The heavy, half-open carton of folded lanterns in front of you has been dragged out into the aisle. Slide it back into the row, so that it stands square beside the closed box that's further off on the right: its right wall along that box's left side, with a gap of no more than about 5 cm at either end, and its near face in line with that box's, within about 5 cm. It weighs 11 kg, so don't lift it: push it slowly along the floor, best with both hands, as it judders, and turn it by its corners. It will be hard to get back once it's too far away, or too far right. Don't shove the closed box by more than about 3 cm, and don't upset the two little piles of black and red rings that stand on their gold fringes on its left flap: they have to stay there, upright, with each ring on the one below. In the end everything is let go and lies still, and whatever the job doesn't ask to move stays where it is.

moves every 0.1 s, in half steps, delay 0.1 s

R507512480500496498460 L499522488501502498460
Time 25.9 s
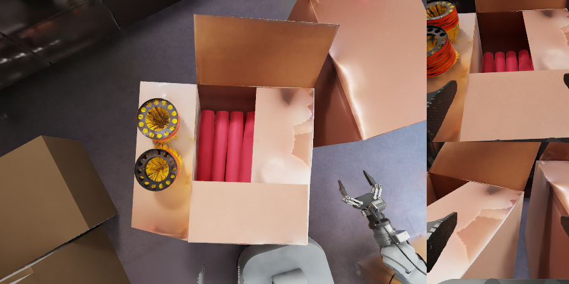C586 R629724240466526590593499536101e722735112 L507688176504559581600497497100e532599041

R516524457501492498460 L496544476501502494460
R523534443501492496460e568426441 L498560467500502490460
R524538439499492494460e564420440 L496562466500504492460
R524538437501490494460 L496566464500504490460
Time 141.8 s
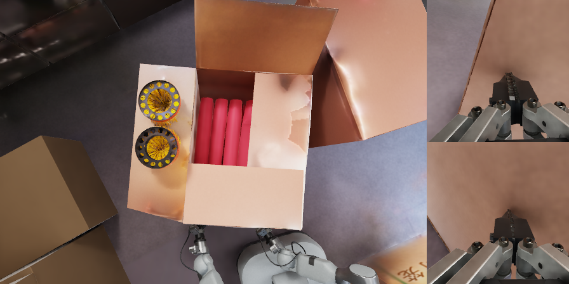C586 R558857178451547574570470565000e663760120 L475855183485548586585462536000e523752067

R487468548507504504500 L476394596526502506500
R500500500500500500500 L500500500500500500500
R500500500 L500500500500500500500
R503502497 L499496504
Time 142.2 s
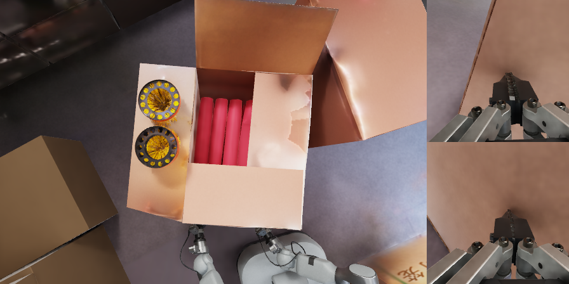C586 R557856178451547573569470565000e662760120 L475854183484548586585462536000e523752068

R503502497 L500496502
R504504499 L500496502
L501496504
L501496504
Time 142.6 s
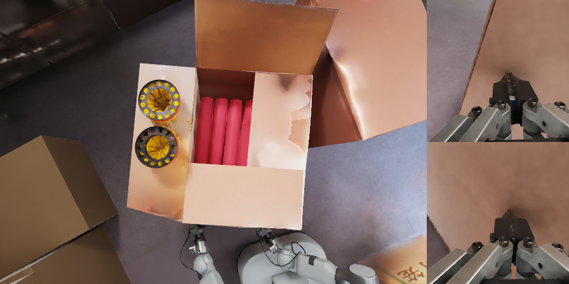C586 R557857178451547574570470565000e662760120 L475854183484547587585462536000e523753068

L501496504
L501496504
R504506493 L503504495
R507514486502500500500 L504512489500502500500
R504508493 L503506495
R497498503 L500498502
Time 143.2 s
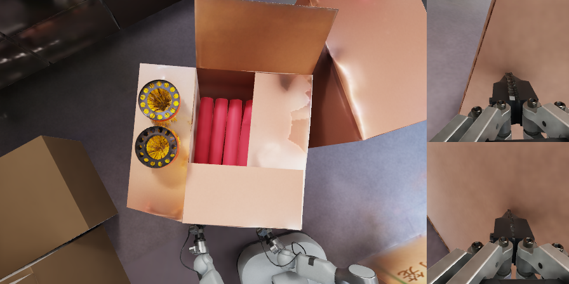C586 R558858177451547574570470565000e662760120 L475854183484546587585462535000e523753069

R493488514 L500492508
R496488519 L499488513
R497486521500502502500 L493466532507502502500
R495484524503504503500 L488444552514502505500
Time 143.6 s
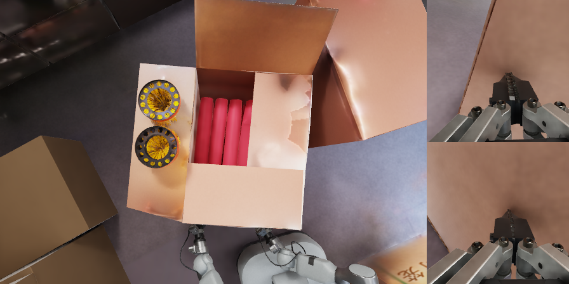C586 R558857178451547574569470565000e662760120 L475854183485548586585462536000e523752068

R495484524505504503500 L488444552514502505500
R493478532505504503500 L484424570520502506500
R489472542505504505500 L478402590524500507500
R489472542505504505500 L480402587524500507500
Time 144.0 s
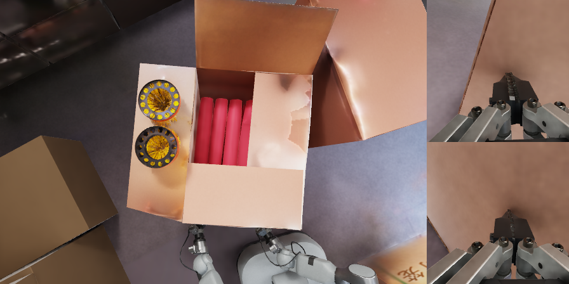C586 R558857178452547574570470565000e662760120 L475854183485548586585462536000e522752068

R487468548508504506500 L476392598526502506500
R500500500500500500500 L500500500500500500500
L500500500500500500500
R503502497 L501496504
